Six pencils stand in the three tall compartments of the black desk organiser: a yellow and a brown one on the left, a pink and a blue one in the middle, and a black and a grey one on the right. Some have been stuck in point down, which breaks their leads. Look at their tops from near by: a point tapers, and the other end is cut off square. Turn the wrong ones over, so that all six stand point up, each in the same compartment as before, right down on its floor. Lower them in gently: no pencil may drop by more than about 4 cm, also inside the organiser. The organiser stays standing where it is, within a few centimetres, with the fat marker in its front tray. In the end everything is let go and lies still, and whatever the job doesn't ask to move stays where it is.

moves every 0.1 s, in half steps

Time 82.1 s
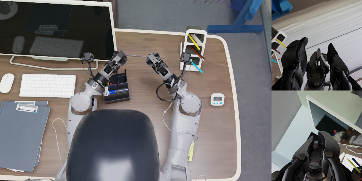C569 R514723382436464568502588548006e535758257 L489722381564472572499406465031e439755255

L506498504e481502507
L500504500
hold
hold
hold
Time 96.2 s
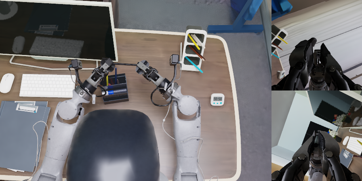C569 R502724373426477563501594535006e549760251 L476722372564472572499406465006e413756250

L502500499500500500494
L502500499500500500494
L502500499500500500494
R500502500500500500520
R500502500500500500520
R500500500500500500516
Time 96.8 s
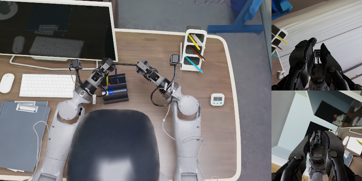C569 R502725373426477563501594535023e549760251 L477722372564472572499406465006e414756250

hold
hold
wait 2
R521504486
R541510473
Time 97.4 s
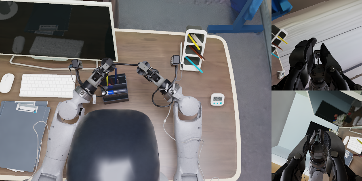C569 R504725371426477563500594535025e550761249 L477722372564472572499406465006e413756250

R558518465504498494500 L491500503499500504494
R561522462506498487500 L481500507499500511494
R547528471517496469500 L492498513498500530494
R526530478529492454500 L510498518497500547494
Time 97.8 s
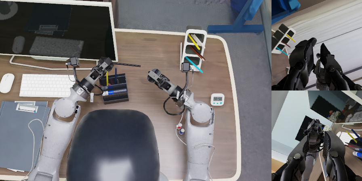C569 R513729364421482558513589545025e558760245 L476724374567485573514406468006e409754253

R515534482534488446500 L524490519499502559494
R511536483535488441500 L531492521498502566494
R501536485536488439500 L531486523498502568494
R494534483536488439500 L533484522498504568494
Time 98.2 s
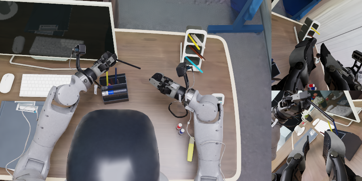C569 R513735360413504549541562567025e569758248 L482726379566521572556422472006e401746269

R483532481537486441500 L531486523498504568494
R476532481537486443500 L532486525498504568494
R471530483535486443500 L533490527497504571494
R469526483534486446500 L531488527499504570494
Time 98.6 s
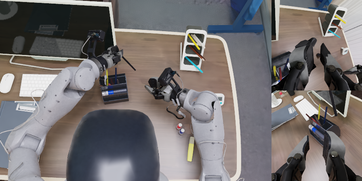C569 R507742356416529546552522582025e573756249 L488727384548554569586457473006e401728291

R476518487528490459500 L529488528499502570494e547390598
R482512489520492472500 L529488528496502569494e568386586
R489506493510496486500 L526502521497502558494
R495500498 L517518518500500549494
